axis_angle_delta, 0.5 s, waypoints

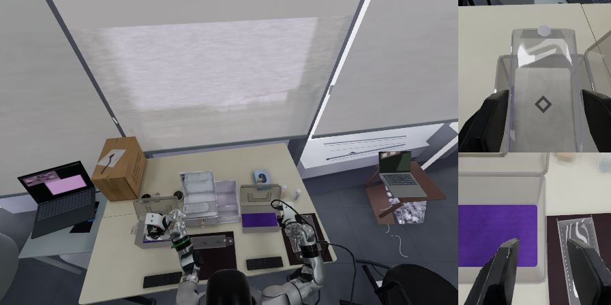R 341 -272 126, 64 -2 -77, -4 -100 0, 37. L 327 345 138, 3 83 -56, 100 -2 3, 55. Camera -46 6 1071, 65 -4 -76, -7 -100 0

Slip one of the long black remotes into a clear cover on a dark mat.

right position: -0.1 0.1 0.0; rotation: -0.80 0.33 -0.51 0.2; gripper: 3.6
left position: 0.8 0.3 0.8; rotation: 0.38 -0.29 0.88 1.8; gripper: 3.9
